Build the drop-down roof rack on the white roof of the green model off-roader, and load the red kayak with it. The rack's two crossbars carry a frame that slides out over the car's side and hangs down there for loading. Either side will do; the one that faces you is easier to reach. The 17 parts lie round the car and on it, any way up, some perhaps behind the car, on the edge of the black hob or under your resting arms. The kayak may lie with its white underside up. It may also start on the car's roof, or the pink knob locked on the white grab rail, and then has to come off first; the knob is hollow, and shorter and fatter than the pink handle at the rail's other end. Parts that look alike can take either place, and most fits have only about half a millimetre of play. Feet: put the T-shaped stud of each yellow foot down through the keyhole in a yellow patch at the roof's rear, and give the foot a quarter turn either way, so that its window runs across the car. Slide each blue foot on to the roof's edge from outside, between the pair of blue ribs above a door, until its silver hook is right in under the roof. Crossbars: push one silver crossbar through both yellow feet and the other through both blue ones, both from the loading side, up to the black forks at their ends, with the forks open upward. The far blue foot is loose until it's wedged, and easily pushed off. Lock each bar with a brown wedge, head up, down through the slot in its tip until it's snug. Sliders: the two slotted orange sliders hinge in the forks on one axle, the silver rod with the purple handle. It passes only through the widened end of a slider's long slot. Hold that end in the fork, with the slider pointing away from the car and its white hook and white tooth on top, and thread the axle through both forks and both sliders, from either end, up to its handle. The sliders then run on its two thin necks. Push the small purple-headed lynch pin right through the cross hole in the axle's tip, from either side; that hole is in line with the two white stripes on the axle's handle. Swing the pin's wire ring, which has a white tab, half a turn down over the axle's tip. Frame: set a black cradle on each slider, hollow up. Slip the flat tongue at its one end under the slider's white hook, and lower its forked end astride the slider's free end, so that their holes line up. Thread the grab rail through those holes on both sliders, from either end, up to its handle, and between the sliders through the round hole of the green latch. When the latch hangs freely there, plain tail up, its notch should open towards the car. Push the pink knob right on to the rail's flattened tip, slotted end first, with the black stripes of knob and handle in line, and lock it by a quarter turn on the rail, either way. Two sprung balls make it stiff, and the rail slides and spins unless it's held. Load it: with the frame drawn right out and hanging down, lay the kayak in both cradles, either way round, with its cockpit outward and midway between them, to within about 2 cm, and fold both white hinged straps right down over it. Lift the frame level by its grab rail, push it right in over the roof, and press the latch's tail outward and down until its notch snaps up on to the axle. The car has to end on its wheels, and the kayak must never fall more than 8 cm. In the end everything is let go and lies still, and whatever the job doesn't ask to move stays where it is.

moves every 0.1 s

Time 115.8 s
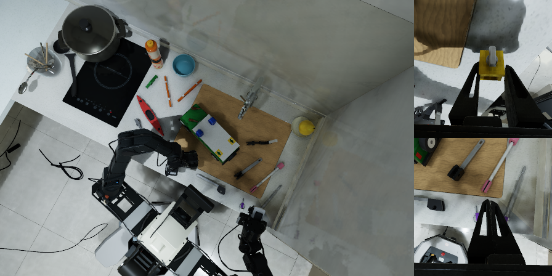C581 R550818229525570566593500464000 L461859276486599501485499401024

L499493500500482499490
L498496500501481499490
L497497500501481500490
L497497499500482500490
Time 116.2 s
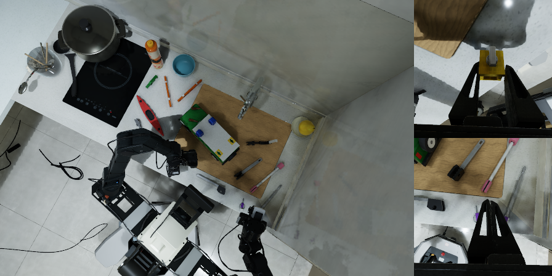C581 R550818229525570566593500464000 L461858275486599498516500401024

L498497499500482499490
L498497499500481499490
L499497500500481499490
L499497500500481499490
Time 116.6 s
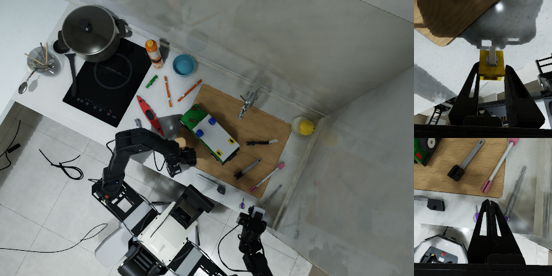C581 R550818229525570566593500464000 L460858274487599494539500408024

L499498500500481499490
L499498500501481499490
L499497500501481499490
L499497499500482499490
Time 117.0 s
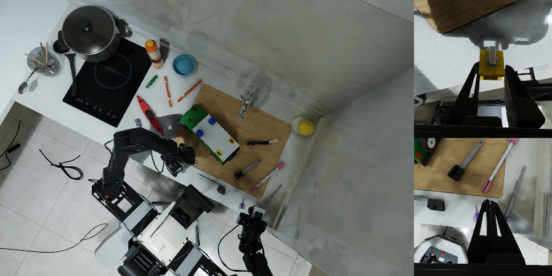C581 R550818229525570566593500464000 L460858273489599491565500424024

L499497499500481499490
L499497500500481499490
L498497500500481499490
L499498500501481499490
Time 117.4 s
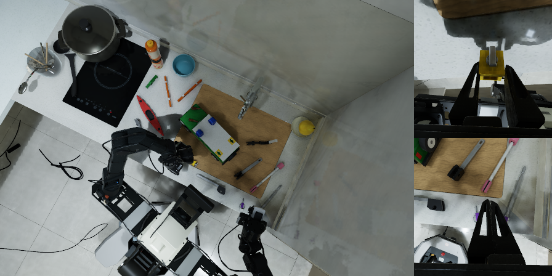C581 R550818229525570566593500464000 L459858273492599488584500445024

L499498499501481499490
L499497499500481499490
L498497500500482499490
L499497500500481499490
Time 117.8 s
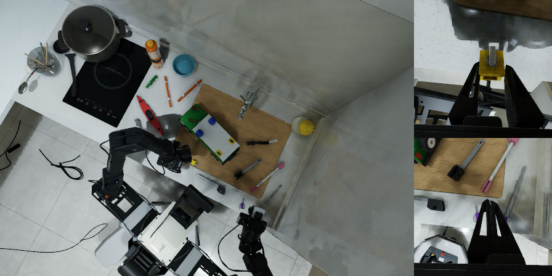C581 R550818229525570566593500464000 L459859272495599487596501470024

L499497499500481499490
L499497500500481499490
L499498500501481499490
L499498500501481499490
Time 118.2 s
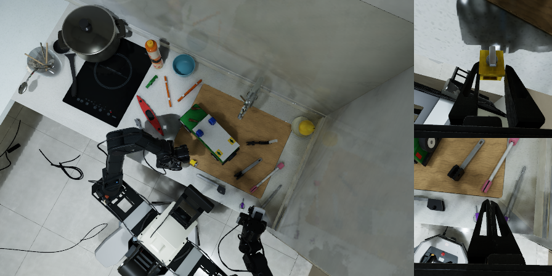C581 R550818229525570566593500464000 L458859272498599486600501495024

L498497499500482499490
L499497499500482499490
L500497498500482499490
L499497498501482498490
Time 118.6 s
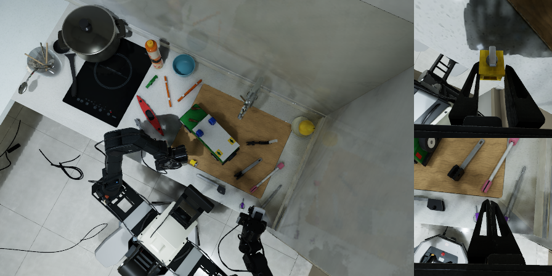C581 R550818229525570566593500464000 L458859272502599487597501526024

L499497499501482499490
L499497499500482499490
L500497499500482498490
L499497499501481499490
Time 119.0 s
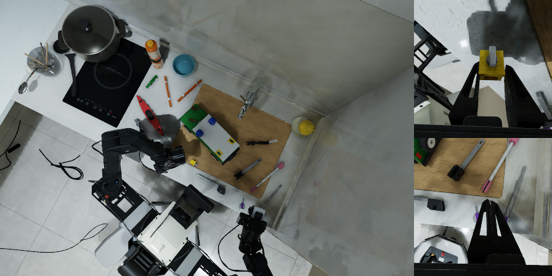C581 R550818229525570566593500464000 L457859271506599488586501551024

L499497499501481499490
L499497498500482498490
L499498499500482499490
L499498499501482499490
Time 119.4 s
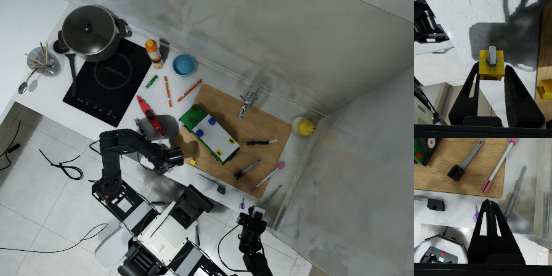C581 R550818229525570566593500464000 L457860271509599491568501573024

L499498499501482499490
L499497498500490499490
L500497499
L502497500
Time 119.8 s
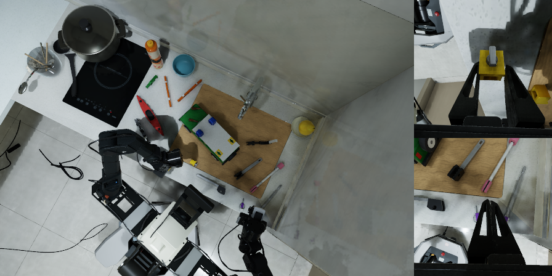C581 R550818229525570566593500464000 L456860270510599492559501581024

L501497500
L501497500
L501497500
L501498501
L500498500
hold
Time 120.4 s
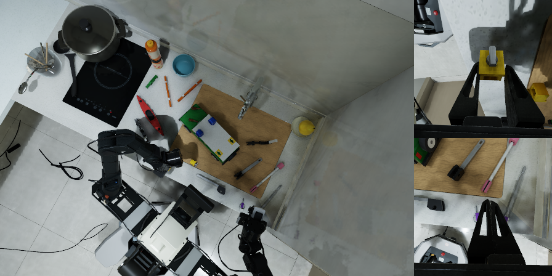C581 R550818229525570566593500464000 L457859270511599492558500581024

hold
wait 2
L500505500
L500508500500501500490
L499510500
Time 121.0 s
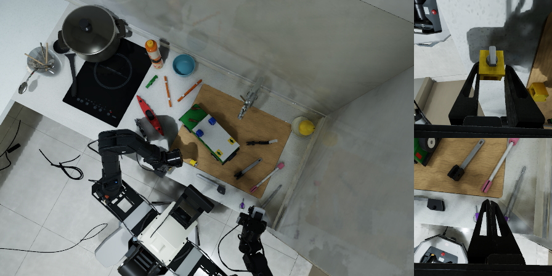C581 R550818229525570566593500464000 L457860271512599493559499581024

L498510500
L498510500
L499508500
L499507500
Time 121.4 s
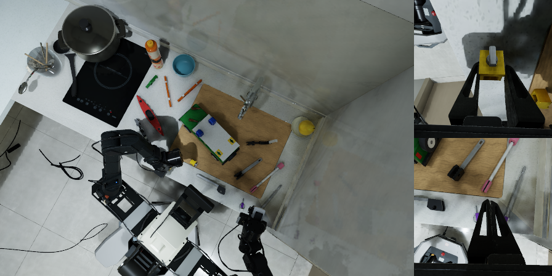C581 R550818229525570566593500464000 L457863271511599493559499581024

L499507499
L499506499499501501516
L498504499499501501516
L499502500500500500512
